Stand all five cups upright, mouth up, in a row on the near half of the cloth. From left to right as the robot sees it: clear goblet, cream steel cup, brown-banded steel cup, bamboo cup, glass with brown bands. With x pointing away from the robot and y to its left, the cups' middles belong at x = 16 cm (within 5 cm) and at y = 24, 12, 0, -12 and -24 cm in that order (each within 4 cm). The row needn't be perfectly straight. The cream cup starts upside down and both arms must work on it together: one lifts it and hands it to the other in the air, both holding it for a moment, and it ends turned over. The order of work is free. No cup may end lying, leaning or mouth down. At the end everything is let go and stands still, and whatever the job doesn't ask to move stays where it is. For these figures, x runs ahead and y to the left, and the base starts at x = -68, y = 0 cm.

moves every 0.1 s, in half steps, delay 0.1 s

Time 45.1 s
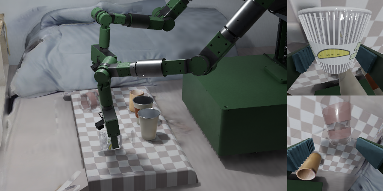C525 R453700719487599510441485579086e526642767 L474720635510597523477480595068e546631600 E500548

R471496494513480507500
R485496495504494501500
R494498499
hold
hold
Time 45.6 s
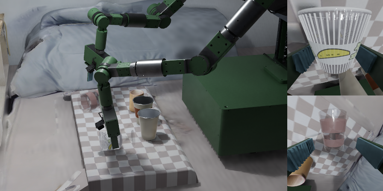C525 R450699718485598513436481575086e522640765 L474720635510597523477480595068e546631599 E500548

hold
L502496500
L502492500
L509472498504504503490
L517454495507508506490
L532450492520522514490
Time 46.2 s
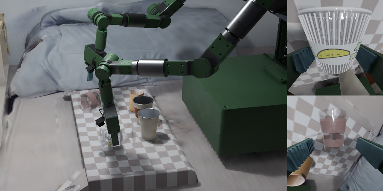C525 R450699719485598513436481575086e522640765 L475714635508597524480478595068e551635595 E500548

L543454490530536522490
L548468485533538527490
L547476487535538529490
L545480489536538534490
L543482488533536537490
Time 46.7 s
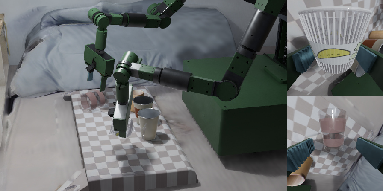C525 R450699719485598513437481575086e522640765 L486704633498585552524450583067e569646580 E500548

L545486489533534541490
L545488489532534543490
L543490488530530545490
L541488490530528545490
L543490490529526547490
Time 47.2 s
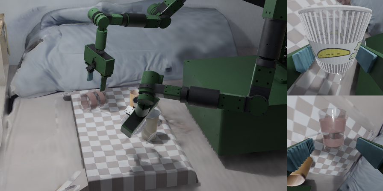C525 R450699719485598513437481575086e522640765 L497700631487563577568449552067e589652569 E500548

L541492490529522549490
L540496492527518548490
L540496492525516548490
L540498492525514548490
L538500491525512550490
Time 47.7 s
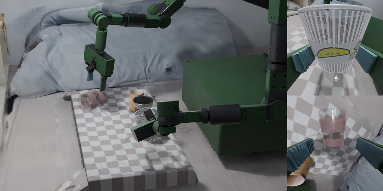C525 R450699719485598513437481575086e522640765 L509698628480531593595484526067e602655569 E500548

L534508493520506541490
L530512494516504532490
L517512497509502516490
L506508499
hold
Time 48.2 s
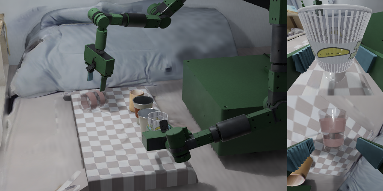C525 R450699719485598513437481575086e522640765 L514701627478518596597499523067e605656572 E500548

hold
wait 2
L498510500
L498520500
L498528500
L498532500
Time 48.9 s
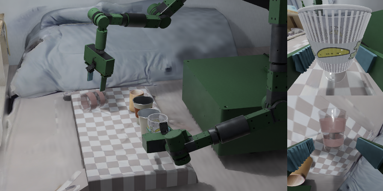C525 R450699719485598513437481575086e522640765 L514704627478518596597499523067e604656572 E500548

L498522500
L498510500
L498504500
hold
hold
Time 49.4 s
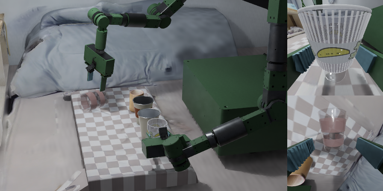C525 R450699719485598513437481575086e522640765 L513707626478518596597499523067e601656573 E500548

hold
hold
L500500500500500502519
L500500500500500502519
L500502500500500500514
hold
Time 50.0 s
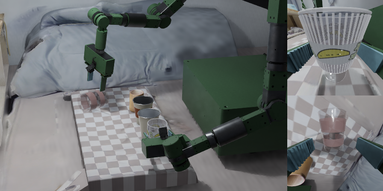C525 R450699719485598513437481575086e522640765 L513707626478518596597500523085e601656573 E500548

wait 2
R500508500 L501498494
R500514500 L502496492
R498540502 L506492479
R494562501 L509488465
R493568503 L512484449
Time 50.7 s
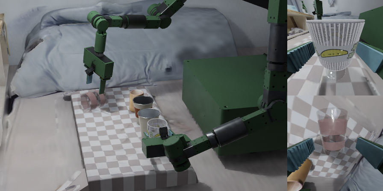C525 R449708719485598512437481575086e523640764 L515705621478517596597500523085e603655570 E500548

R493564505 L514480440
R495550507 L513462445
R495536505 L511446457
R498520502 L506440481
R500510500 L502440500
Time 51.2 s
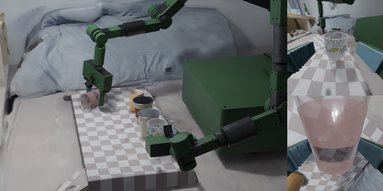C525 R448718720485598512437481575086e523640763 L517692611478518596597500523085e607654564 E500548

R500504500500500500460 L501464504
R500502500500500500460 L500486500
R500500500500500500460
R500500500500500500460
R500502500500500500460
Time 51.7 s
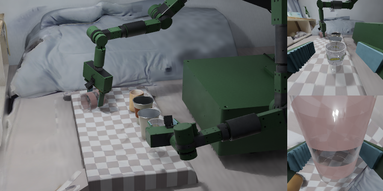C525 R448719720485598512437481575076e524640764 L517688612478517596597500523085e610653563 E500548

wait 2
R500494500
R502490500
R509474506497500504490
R515458509495500507490
R529460520482498519490
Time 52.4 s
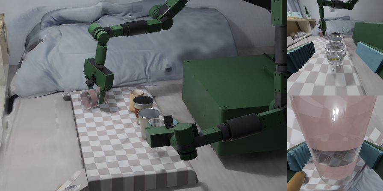C525 R449713720482598511437480575076e530644769 L517688612478517596597500523085e610653563 E500548

R540462524470496529490
R552478535465496534490
R552482535462496537490
R554490535459496539490
R552492533457496540490
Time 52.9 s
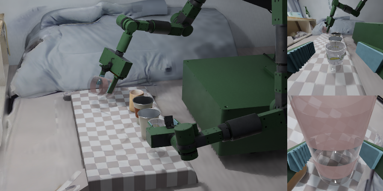C525 R460704726452585477439486578076e556657795 L517688612477517596597500523085e610653563 E500548

R551496531462496537490
R547498530465496534490
R542500527467496532490
R540502526469496531490
R536502524472496529490
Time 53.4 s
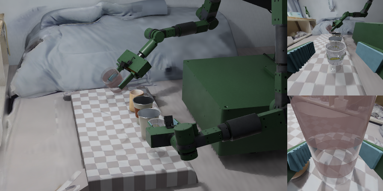C525 R472703732431553451439493579076e584655821 L517688612477517596597500523085e610653563 E500548

R534502523472498527490
R533504521474498527490
R530504522474496527490
R532504523474496527490
R532506525474496529490
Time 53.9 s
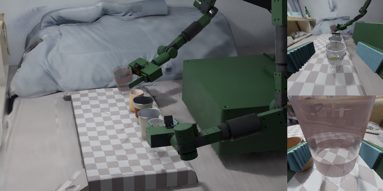C525 R482704738423517439438498578076e584648835 L517688612477517596597500523085e610653563 E500548

R529514520477498524490
R525518515482498521490
R515514507489498512490
R504508501
hold
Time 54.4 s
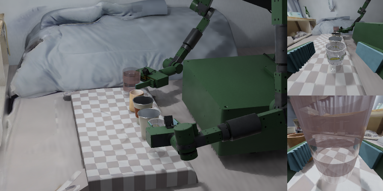C525 R486707741423501437437499577076e581649834 L517688612477517596597500523085e610653563 E500548

hold
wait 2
R500508500
R500518502
R498528502
R498532502
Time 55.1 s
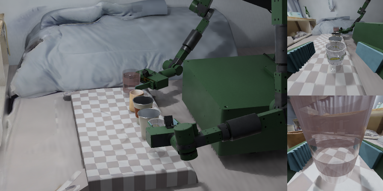C525 R486712742422501437437499578076e580650832 L517688612477517596597500523085e610653563 E500548

R500522500
R500510500
hold
hold
hold
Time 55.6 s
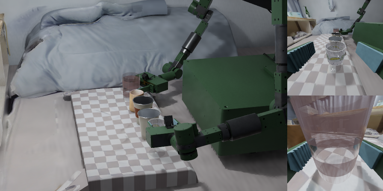C525 R486713742422501437437499578076e579651830 L517688612477517596597500523085e610653563 E500548

hold
R500500500500500500514
R500500500500500500511
R500500500500500500508
hold
hold
